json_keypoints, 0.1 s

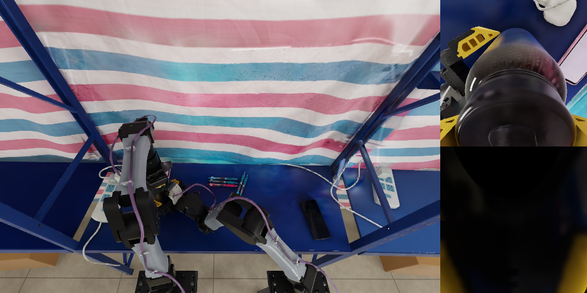R 320 288 67, 52 85 -7, 85 -52 0, 93. L 327 293 195, -1 0 -100, 88 48 -1, 68. Camera -71 71 876, 62 -2 -78, 0 -100 3
{"right": {"points": [257.1, 185.9, 75.0, 271.9, 317.4, 66.7, 367.9, 258.3, 66.5]}, "left": {"points": [327.7, 293.0, 314.8, 365.5, 313.7, 194.5, 288.1, 271.6, 195.2]}}

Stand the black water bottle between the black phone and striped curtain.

{"right": {"points": [257.8, 186.6, 72.9, 271.8, 318.1, 63.8, 368.1, 259.6, 63.6]}, "left": {"points": [330.5, 294.1, 310.7, 361.5, 310.3, 189.8, 294.2, 275.2, 191.6]}}
